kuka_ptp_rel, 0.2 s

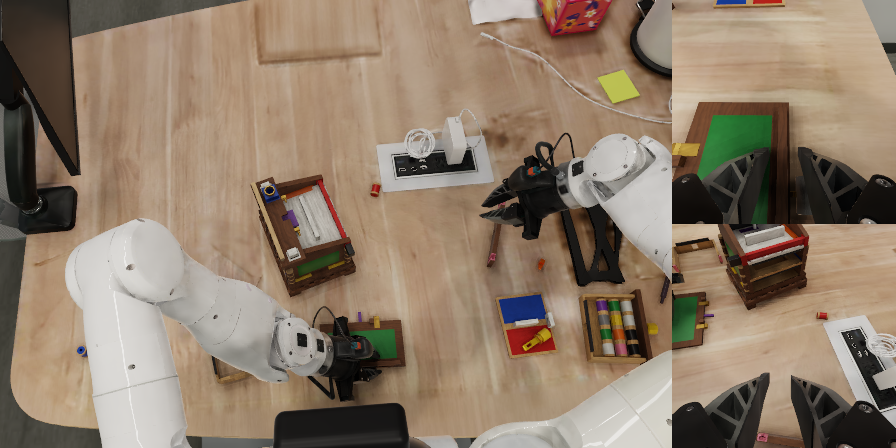R joints -143 34 113 -77 70 -10 59, 455 -294 191, 14 63 -77, 98 -21 0, 18. L joints 168 79 -118 -117 -84 -10 12, 231 -73 21, -1 -65 -76, -100 1 1, 24. Camera 16 -1 1169, 40 -2 -91, -7 -100 -1

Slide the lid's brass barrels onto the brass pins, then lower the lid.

R: GRIP(17.0)
L: PTP_REL {A1 -0.09, A2 0.12, A3 0.02, A4 -0.01, A5 -0.12, A6 -0.05, A7 0.00}
L: GRIP(20.8)
